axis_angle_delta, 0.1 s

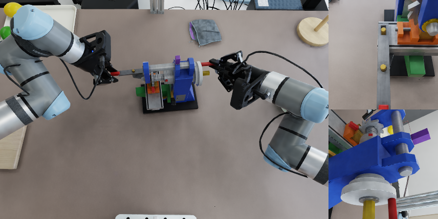R 575 -182 199, 65 64 -40, 50 5 87, 13. L 574 149 120, 5 -43 -90, -99 -10 -1, 32. Camera 211 -16 774, 34 -2 -94, 0 -100 1

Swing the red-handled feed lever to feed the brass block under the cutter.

right position: 0.9 0.1 -0.8; rotation: 0.21 0.95 -0.23 0.1; gripper: 0.0
left position: 0.0 0.0 0.0; rotation: 0.07 0.15 0.99 0.1; gripper: 3.2
